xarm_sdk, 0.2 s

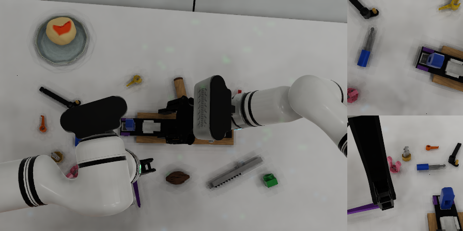R 325 43 45, -2 70 -71, 100 2 0, 42. L 225 100 55, 1 0 -100, 29 -96 0, 11. Camera 159 19 910, 21 1 -98, 5 -100 0
right.set_servo_cartesian([324.6, 42.5, 45.4, -180.0, -44.6, 91.3])
right.set_gripper_position(571)
left.set_servo_cartesian([224.6, 100.3, 54.9, 179.7, -0.5, 17.1])
left.set_gripper_position(156)

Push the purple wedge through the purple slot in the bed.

right.set_servo_cartesian([324.6, 42.7, 45.3, -179.9, -44.7, 91.3])
right.set_gripper_position(570)
left.set_servo_cartesian([221.6, 99.4, 53.8, 180.0, -0.1, 42.6])
left.set_gripper_position(8)
